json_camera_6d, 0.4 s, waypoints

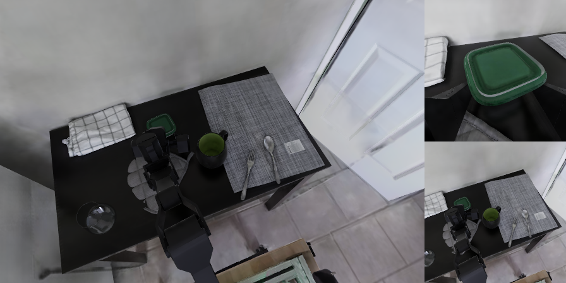R -176 -24 846, -10 -57 82, 99 -11 5, 79. Camera 768, 0 -46 -89
{"arm": {"position": [-0.176, -0.024, 0.846], "rotation": [-0.057, -0.818, -0.572, 0.993, -0.107, 0.053], "gripper": 0.079}}

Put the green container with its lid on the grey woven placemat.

{"arm": {"position": [-0.146, -0.116, 0.824], "rotation": [0.082, -0.854, -0.513, 0.993, 0.026, 0.116], "gripper": 0.075}}
